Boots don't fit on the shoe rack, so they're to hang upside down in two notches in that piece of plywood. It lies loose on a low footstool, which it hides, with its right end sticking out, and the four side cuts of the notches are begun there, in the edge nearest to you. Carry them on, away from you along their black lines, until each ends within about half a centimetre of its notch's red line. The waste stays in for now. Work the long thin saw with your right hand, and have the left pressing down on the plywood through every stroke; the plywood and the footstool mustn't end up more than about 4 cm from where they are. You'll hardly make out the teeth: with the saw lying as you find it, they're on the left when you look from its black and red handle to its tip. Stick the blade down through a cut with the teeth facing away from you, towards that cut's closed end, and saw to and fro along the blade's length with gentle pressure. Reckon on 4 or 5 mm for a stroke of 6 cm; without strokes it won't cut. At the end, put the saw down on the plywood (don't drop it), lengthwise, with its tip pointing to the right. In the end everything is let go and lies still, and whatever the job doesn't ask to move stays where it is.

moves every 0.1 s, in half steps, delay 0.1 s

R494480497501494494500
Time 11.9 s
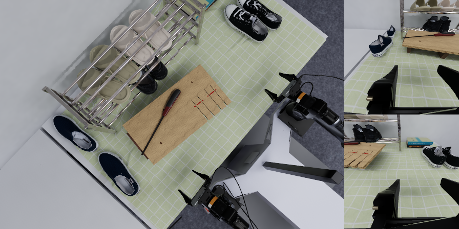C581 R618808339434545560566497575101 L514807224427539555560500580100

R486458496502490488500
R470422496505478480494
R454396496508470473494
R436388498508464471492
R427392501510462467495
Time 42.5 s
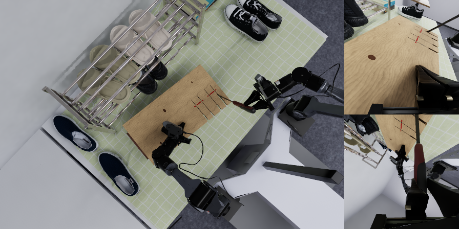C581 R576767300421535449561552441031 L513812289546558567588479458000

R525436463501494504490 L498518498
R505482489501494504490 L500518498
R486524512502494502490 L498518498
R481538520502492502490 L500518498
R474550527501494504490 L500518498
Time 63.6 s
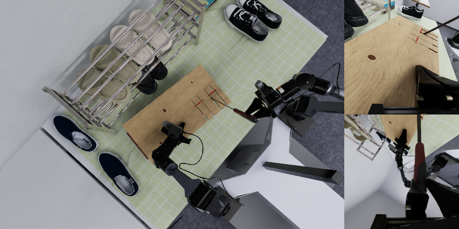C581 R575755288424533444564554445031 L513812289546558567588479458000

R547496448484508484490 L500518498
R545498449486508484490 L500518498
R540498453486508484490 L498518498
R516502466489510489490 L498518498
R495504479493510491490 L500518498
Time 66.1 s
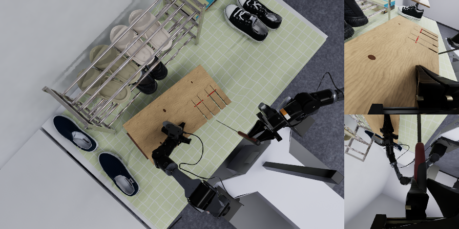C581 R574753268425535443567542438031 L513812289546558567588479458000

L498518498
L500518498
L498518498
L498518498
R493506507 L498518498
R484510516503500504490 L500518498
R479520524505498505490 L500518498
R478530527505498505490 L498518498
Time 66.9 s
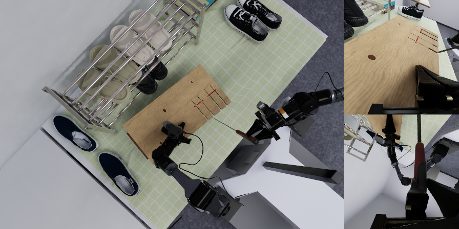C581 R571754270424534445565545438031 L513812289546558567588479458000

R476546531 L498518498
R473558535504496501490 L500518498
R473566537 L500518498
R475568539502494502490 L498518498
R484556528 L498518498
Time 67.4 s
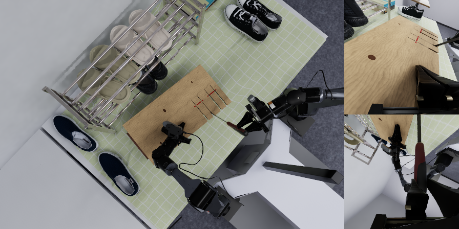C581 R564765279423535447564548440031 L513812289546558567588479458000

R502504502 L498518498
R519456480 L498518498
R531424466 L500518498
R538408458 L500518498
R518458484500498502490 L498518498
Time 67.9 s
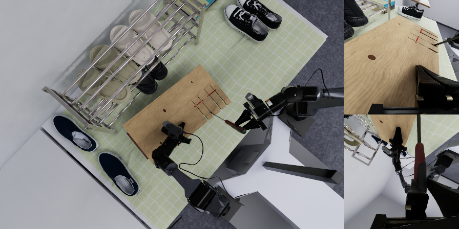C581 R566760278424535446565548440031 L513812289546558567588479458000

R496514512 L498518498
R487538523 L500518498
R480556528502498502490 L500518498
R478566527 L498518498
R485552520 L500518498
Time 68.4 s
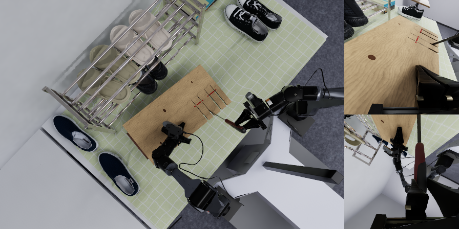C581 R563766282423535447564549440031 L513812289546558567588479458000

R504500497 L500518498
R523452475 L498518498
R533422462 L498518498
R538406456 L500518498
R516456484 L500518498
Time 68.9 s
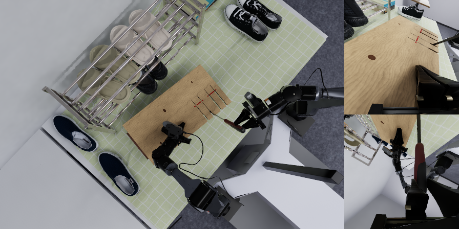C581 R565760279424535446564549441031 L513812289546558567588479458000

R496512512501498504490 L498518498
R487536523 L498518498
R480556528 L500518498
R478564529 L500518498
R485552520 L498518498
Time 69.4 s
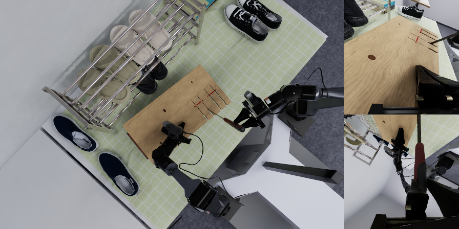C581 R562767283423535447563550441031 L513812289546558567588479458000

R504500497 L498518498
R524450473 L500518498
R535420460 L500518498
R540404455 L498518498
R516456484 L498518498
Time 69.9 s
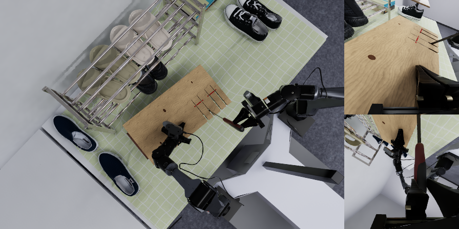C581 R564761280423535446564550441031 L513812289546558567588479458000

R494510513 L500518498
R485536522 L500518498
R480556528 L498518498
R478566527 L498518498
R485552520 L500518498
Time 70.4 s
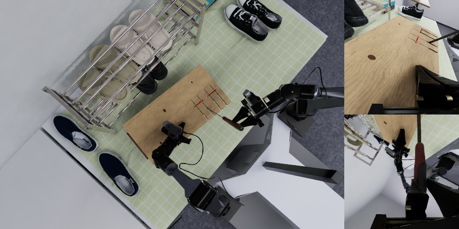C581 R560767285423535447563550441031 L513812289546558567588479458000

R506500497 L500518498
R524450473 L498518498
R536420458 L498518498
R540404453 L500518498
R518456482499498504490 L500518498
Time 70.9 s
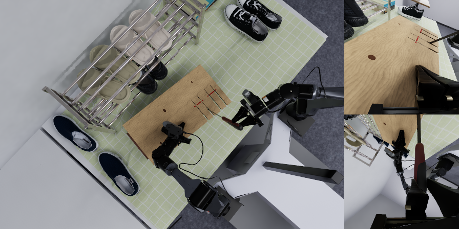C581 R563761281423535446564550441031 L513812289546558567588479458000

R496510512 L498518498
R485538522 L498518498
R480556528 L500518498
R478564529 L500518498
R485552522 L498518498
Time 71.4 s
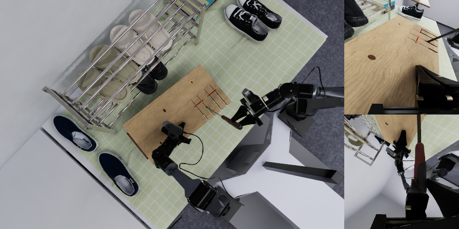C581 R560767286422535448563551441031 L513812289546558567588479458000

R504500497 L500518498
R524450471 L500518498
R536420456 L500518498
R540404453 L498518498
R518456482499498504490 L498518498
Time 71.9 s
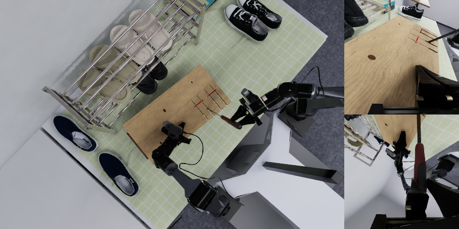C581 R562762283423535447563551442031 L513812289546558567588479458000

R496510512 L500518498
R485536522 L498518498
R478554527 L500518498
R478564529 L500518498
R485552522 L500518498
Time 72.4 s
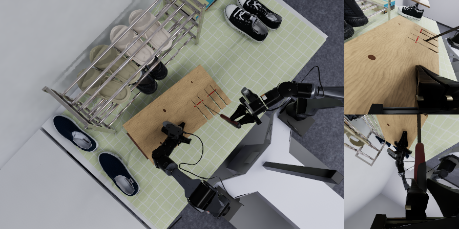C581 R558768287422535448562552442031 L513812289546558567588479458000

R505500495 L498518498
R524450471 L498518498
R536418456 L500518498
R540402453 L500518498
R521456480499496504490 L498518498
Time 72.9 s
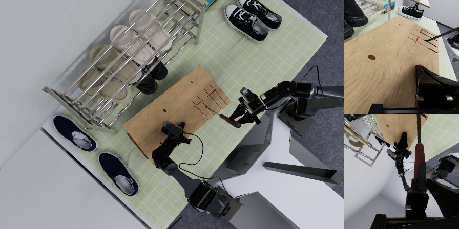C581 R561762284423535447563552442031 L513812289546558567588479458000

R497510510 L500518498
R485538522 L500518498
R478556527 L498518498
R478564529 L498518498
R483550522 L500518498
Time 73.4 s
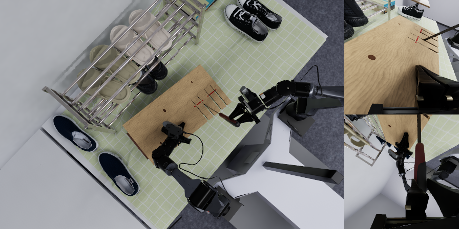C581 R557768288422535448562553442031 L513812289546558567588479458000

R505498495 L500518498
R526448471 L498518498
R538418456 L500518498
R543402451 L500518498
R521456478499498504490 L500518498
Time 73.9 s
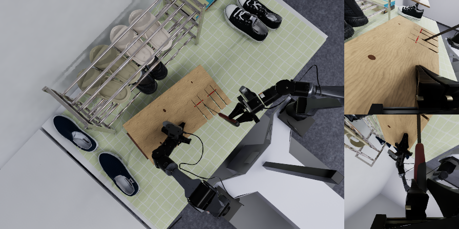C581 R560762285423535447563553443031 L513812289546558567588479458000

R497510508 L498518498
R486536518 L500518498
R478554527 L500518498
R478562529 L500518498
R483552524 L500518498
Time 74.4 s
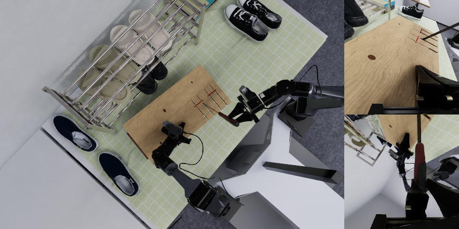C581 R557769289422535449562554442031 L513812289546558567588479458000

R502504500 L498518498
R519460478499496504490 L498518498
R531434464 L500518498
R536422458 L498518498
R531432466 L498518498
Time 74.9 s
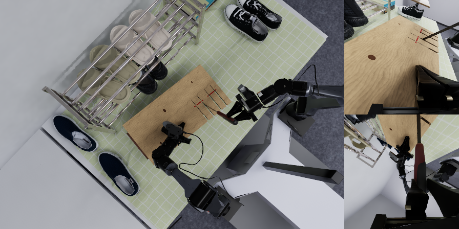C581 R558765287422535448562554443031 L513812289546558567588479458000

R526444473 L500518498
R516464482 L500518498
R512476487 L498518498
R509486493 L498518498
R509486493 L500518498
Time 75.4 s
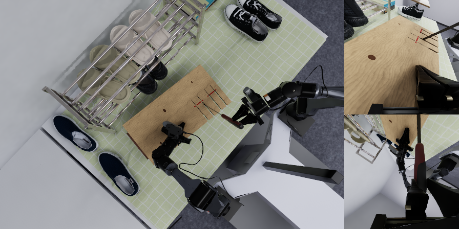C581 R560760285422535448562554443031 L513812289546558567588479458000

R509486493 L500518498
R509486493 L498518498
R507490495 L498518498
R505494495 L500518498
R502496496 L498518498
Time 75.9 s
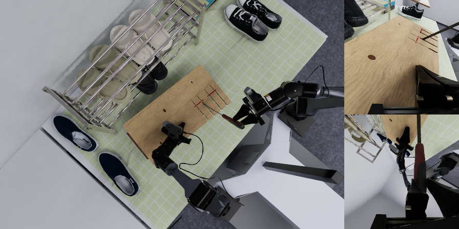C581 R561759284422534448561554443031 L513812289546558567588479458000

R502496496 L498518498
R502496496 L500518498
R502498496 L498518498
L498518498
L500518498
L500518498
L498518498
L498518498
L500518498
L498518498
L498518498
L500518498
L500518498
L498518498
L498518498
L500518498
L498518498
L498518498
L500518498
L500518498
L498518498
L500518498
L498518498
L498518498
R487518521 L500518498
R477538541 L500518498
R470556549 L498518498
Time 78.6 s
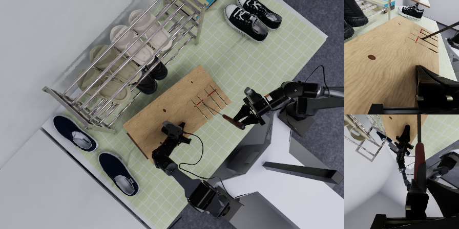C581 R561759285422532446562555444031 L513812289546558567588479458000

R468572548 L498518498
R468574544 L498518498
R470574543 L500518498
R489538521 L498518498
R508502499 L498518498
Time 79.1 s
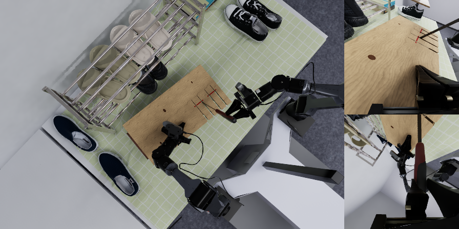C581 R555769292422533446562555444031 L513812289546558567588479458000

R518476486 L498518498
R522464483 L498518498
R520462482 L500518498
R518462484 L500518498
R513470490501504494490 L500518498
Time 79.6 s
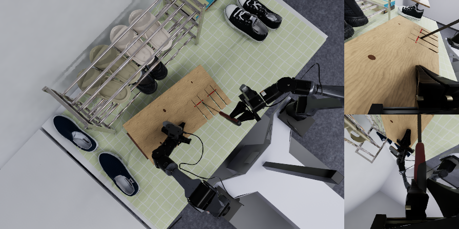C581 R560761287423532445562555444031 L513812289546558567588479458000

R509478493501504494490 L498518498
R515490492501504494490 L498518498
R524498489499504496490 L500518498
R531498476495506491490 L500518498
R539498465492506487490 L498518498
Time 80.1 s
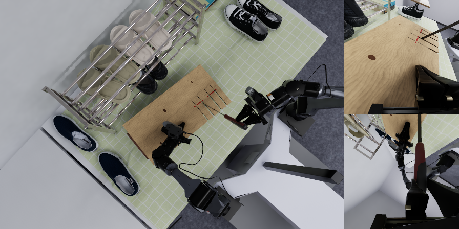C581 R565755282423532445562556445031 L513812289546558567588479458000

R542500455488506484490 L498518498
R545500451486506484490 L500518498
R542500453488508484490 L500518498
R540500457488508484490 L501518496
R521504476492510487490 L498518498
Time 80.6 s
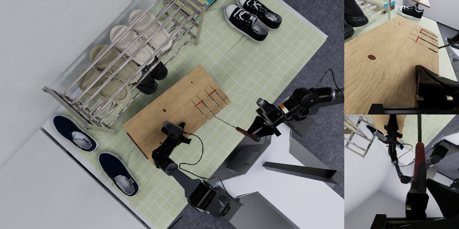C581 R576752269427533441568545442031 L513812289546558567588479458000

R498506488495510491490 L498518498
R481506490497508496490 L500518498
R465500489498508500490 L500518498
R457502490498508500490 L498518498
R454504494498508498490 L498518498
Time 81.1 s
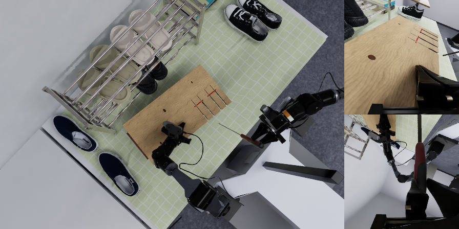C581 R576751264427534441569541440031 L513812289546558567588479458000

R458506497500508498490 L498518498
R468506500500506498490 L500518498
R469506502500506500490 L498518498
R469508506500506500490 L498518498
R467508506500506500490 L500518498
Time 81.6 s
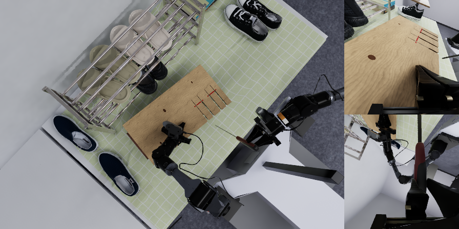C581 R572752263428535440569541440031 L513812289546558567588479458000

R465506506500506500490 L498518498
R465506508500508500490 L498518498
R470506510500508500490 L500518498
R476506511500508500490 L500518498
R480504512500508500490 L498518498
